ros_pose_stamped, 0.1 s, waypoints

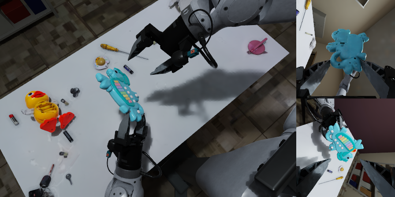R 395 12 304, 29 70 -65, 57 42 71, 79. L 325 97 226, 59 -71 38, 5 50 87, 77. Camera 211 157 747, 23 -20 -95, -66 -75 0
right_pose: {position: {x: 0.3947, y: 0.0123, z: 0.3035}, orientation: {x: 0.343, y: 0.841, z: 0.418, w: 0.004}}
right_gripper: {position: 0.0791}
left_pose: {position: {x: 0.3248, y: 0.0968, z: 0.2261}, orientation: {x: 0.482, y: 0.281, z: 0.135, w: 0.819}}
left_gripper: {position: 0.0765}

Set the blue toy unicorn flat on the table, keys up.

right_pose: {position: {x: 0.3939, y: 0.0126, z: 0.3035}, orientation: {x: 0.343, y: 0.841, z: 0.418, w: 0.003}}
right_gripper: {position: 0.0804}
left_pose: {position: {x: 0.3244, y: 0.1015, z: 0.2395}, orientation: {x: 0.435, y: 0.299, z: 0.117, w: 0.841}}
left_gripper: {position: 0.0359}
